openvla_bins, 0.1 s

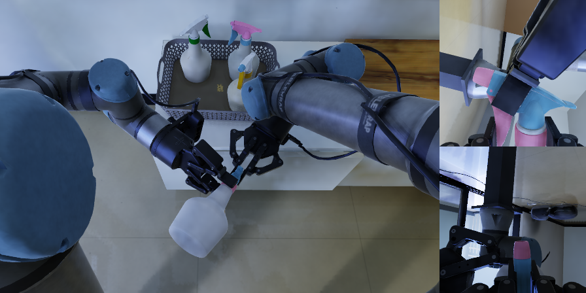R 34 66 652, -57 81 -11, 81 55 -18, 15. L 17 83 621, 80 56 -22, 20 -59 -78, 48. Camera 1174, 1 -46 -89

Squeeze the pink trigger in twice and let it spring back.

128 128 128 128 128 128 9 128 128 128 128 128 128 105
